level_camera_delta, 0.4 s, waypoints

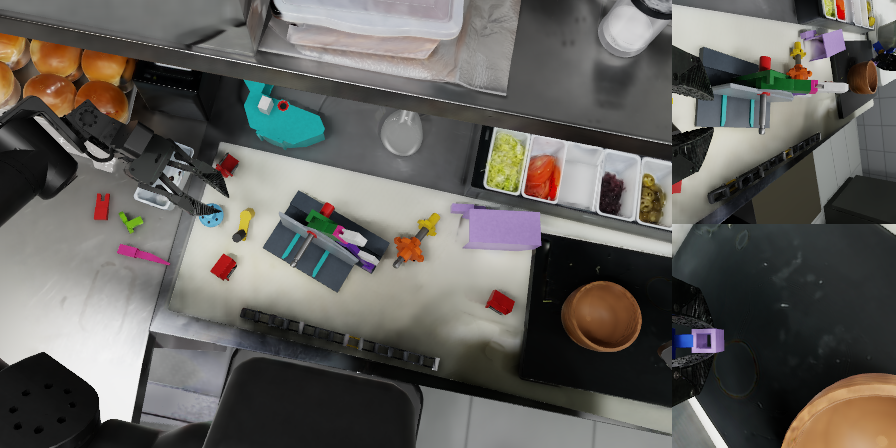R 660 1022 92, 25 95 18, -56 -1 83, 22. L -205 929 269, 74 58 -35, -45 3 -89, 27. Camera 1110, 0 97 24, 100 0 0

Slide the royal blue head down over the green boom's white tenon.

R513476494499475482485 L500500500500500500501
